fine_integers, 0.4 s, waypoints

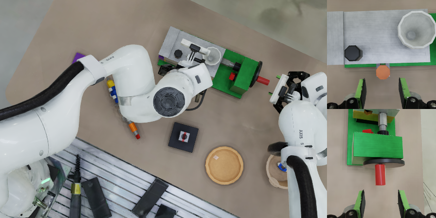R 607 -206 156, 24 51 -83, 95 5 31, 48. L 524 59 154, 42 2 -91, 5 -100 0, 49. Camera 275 16 1325, 10 5 -99, 44 -90 0
60678,-20625,15593,-18754,-21513,-8473,4821,52430,5928,15445,-30559,-821,-6787,4928

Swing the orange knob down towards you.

60720,-20614,15597,-18756,-21509,-8524,4785,54155,5965,11684,-30531,-936,-6796,5004
